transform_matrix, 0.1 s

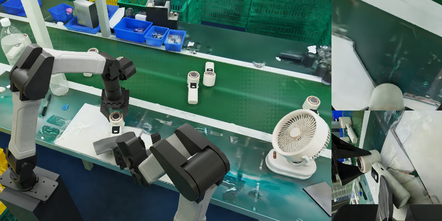R 188 58 61, 62 60 -51, -37 -35 -86, 6. L 331 124 41, 10 6 -99, 39 -92 -1, 51. Camera -269 -307 811, 66 25 -71, 35 -94 0
right matrix: 0.692 -0.371 0.619 0.188 -0.722 -0.351 0.597 0.058 -0.004 -0.859 -0.511 0.061; gripper: 0.006
left matrix: 0.913 0.394 0.103 0.331 0.390 -0.919 0.058 0.124 0.117 -0.013 -0.993 0.041; gripper: 0.051

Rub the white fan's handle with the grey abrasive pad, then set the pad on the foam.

right matrix: 0.693 -0.382 0.611 0.184 -0.721 -0.372 0.585 0.052 0.003 -0.846 -0.533 0.051; gripper: 0.000
left gripper: 0.011
